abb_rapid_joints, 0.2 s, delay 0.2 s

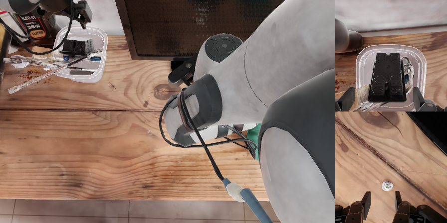R joints 18 23 -1 -147 3 170 -25, 413 -156 98, 0 0 -100, 64 -77 0, 39. L joints 1 28 -7 -113 10 144 -9, 630 222 204, 7 4 -100, -8 -100 -5, 84. Camera 153 -60 884, 31 1 -95, 1 -100 0
T_ROB_R: MoveAbsJ [18.4,22.7,-1.2,-147.4,2.6,169.9,-25.4], vmax, fine, tool0;
T_ROB_R: g_MoveTo 38.8;
T_ROB_L: MoveAbsJ [1.2,28.3,-7.3,-112.6,10.4,143.7,-9.4], vmax, fine, tool0;
T_ROB_L: g_MoveTo 84.1;

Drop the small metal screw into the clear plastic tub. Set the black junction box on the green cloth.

T_ROB_R: MoveAbsJ [16.5,29.9,-0.3,-146.4,2.4,176.2,-26.7], vmax, fine, tool0;
T_ROB_R: g_MoveTo 39.2;
T_ROB_L: MoveAbsJ [0.3,35.4,-5.7,-111.4,11.9,149.9,-10.4], vmax, fine, tool0;
T_ROB_L: g_MoveTo 83.8;
